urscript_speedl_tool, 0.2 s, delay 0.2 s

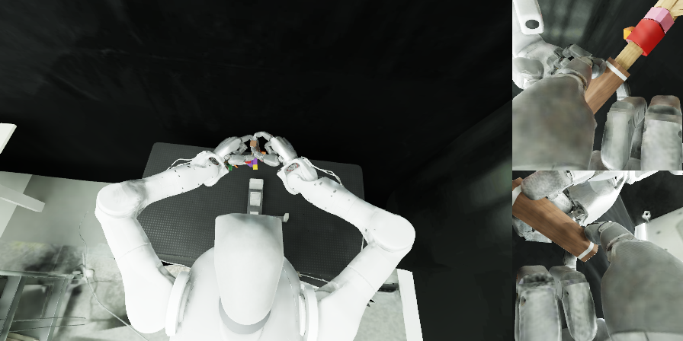R 8 795 481, -90 34 28, -21 24 -95, 20, tips -41 -83 194, -38 -110 194, -21 -77 97, -3 -80 91, 17 -87 79. L 21 852 495, 94 35 4, 4 -22 97, 20, tips -42 86 192, -41 114 194, -20 80 100, 0 82 92, 19 85 84. Camera 1242, 2 90 43, 100 -2 0

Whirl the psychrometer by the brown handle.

speedl(in_tool([0.002, -0.002, -0.007, 0.00, -0.20, 0.07]), a=5) # right
rq_move(255) # right
set_thumb([0.002, -0.005, -0.002]) # right
set_index([0.000, 0.000, 0.000]) # right
set_middle([0.000, 0.000, 0.000]) # right
set_ring([0.000, 0.000, 0.000]) # right
set_little([0.000, 0.000, 0.000]) # right
speedl(in_tool([0.003, -0.001, -0.001, 0.03, 0.21, -0.02]), a=5) # left
rq_move(255) # left
set_thumb([0.000, 0.000, 0.000]) # left
set_index([0.000, 0.000, 0.000]) # left
set_middle([0.000, 0.000, 0.000]) # left
set_ring([0.000, 0.000, 0.000]) # left
set_little([0.000, 0.000, 0.000]) # left
